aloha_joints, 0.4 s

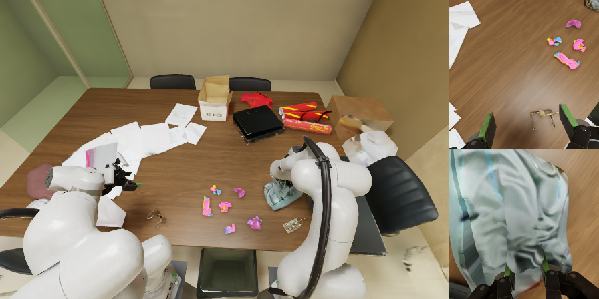R joints -2 33 -3 -123 4 156 -132, 557 -349 77, 0 0 -100, 81 59 0, 37. L joints 37 -29 4 -156 -45 125 108, 372 456 372, 47 -39 -79, -63 -78 0, 88. Camera -91 -12 1187, 63 4 -77, 6 -100 -1
[0.648, -0.511, 0.065, -2.718, -0.783, 2.177, 1.882, 1.00, -0.031, 0.584, -0.046, -2.149, 0.064, 2.727, -2.306, 0.43]

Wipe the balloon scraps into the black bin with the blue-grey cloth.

[0.648, -0.510, 0.065, -2.718, -0.783, 2.177, 1.882, 1.00, -0.030, 0.583, -0.046, -2.149, 0.064, 2.729, -2.305, 0.00]
